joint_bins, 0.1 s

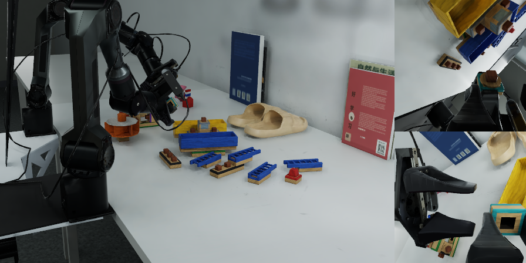R joints 46 95 -28 14 -49 39, 307 -25 131, 77 57 -29, 26 -69 -68, 31. L joints -18 100 -66 -66 55 -19, 321 19 151, 6 -81 -58, 59 -44 68, 49. Camera -200 -1169 451, 44 84 -30, 89 -46 1

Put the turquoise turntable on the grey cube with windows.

128 128 128 128 128 128 0 125 130 128 126 125 129 124
